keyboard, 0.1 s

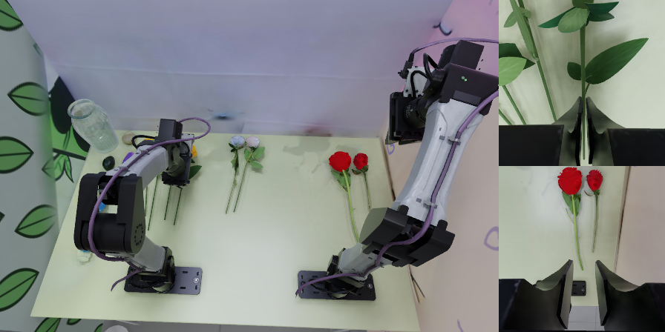R 336 568 417, 1 88 47, 100 1 -4, 26. L -202 839 440, 5 95 32, 99 -2 -11, 4. Camera 870, 0 86 52, 100 0 0

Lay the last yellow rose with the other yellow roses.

R> x1 L> x4
